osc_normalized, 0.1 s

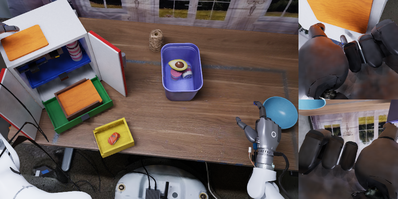R 475 -276 167, 75 31 -58, -61 67 -43, 76, tips -67 -120 237, -65 -209 236, -22 -139 132, -6 -145 127, 10 -152 120. L 603 602 391, 44 -54 -72, 35 84 -42, 43, tips -56 142 223, -55 195 223, -24 151 121, -4 154 117, 18 153 117. Camera 25 59 1118, 44 5 -90, 11 -99 0

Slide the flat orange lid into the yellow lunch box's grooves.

[0.000, 0.000, 0.000, 0.000, 0.000, 0.000, -0.63, 0.000, 0.000, 0.000, 0.000, 0.000, 0.000, 0.000, 0.000, 0.000, 0.000, 0.000, 0.000, 0.000, 0.000, 0.000, 0.004, 0.000, -0.014, 0.000, 0.000, 0.000, 0.04, 0.000, 0.000, 0.000, 0.000, 0.000, 0.000, 0.000, 0.000, 0.000, 0.000, 0.000, 0.000, 0.000, 0.000, 0.000]
